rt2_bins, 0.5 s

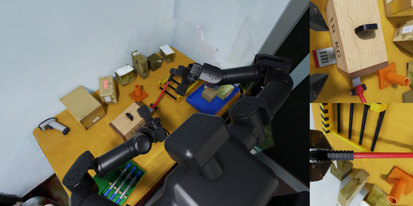R 496 -419 222, 66 -28 -69, 71 53 47, 22. L 380 -79 127, 51 -11 -85, -16 -99 4, 85. Camera 21 188 1002, 41 -38 -83, -68 -73 0

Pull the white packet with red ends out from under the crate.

0 130 130 126 125 121 129 255 126 116 101 133 145 152 54
